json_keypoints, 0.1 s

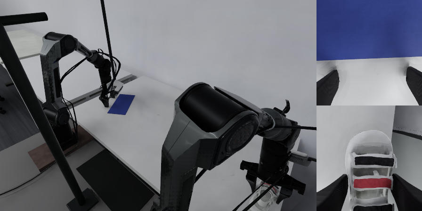R 260 -436 84, -1 -19 -98, 2 -98 19, 54. L 304 387 18, 0 1 -100, -85 -53 0, 88. Camera -138 -383 569, 61 54 -57, 66 -75 0
{"right": {"points": [260.7, -413.2, 201.3, 259.1, -400.2, 76.5, 260.6, -472.7, 90.8]}, "left": {"points": [304.2, 386.5, 138.1, 258.2, 358.6, 17.9, 350.3, 415.8, 18.3]}}

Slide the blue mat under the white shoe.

{"right": {"points": [260.8, -413.2, 201.5, 259.7, -419.9, 80.5, 260.4, -453.0, 87.0]}, "left": {"points": [318.4, 365.0, 130.3, 269.9, 336.6, 11.2, 364.3, 389.7, 9.4]}}
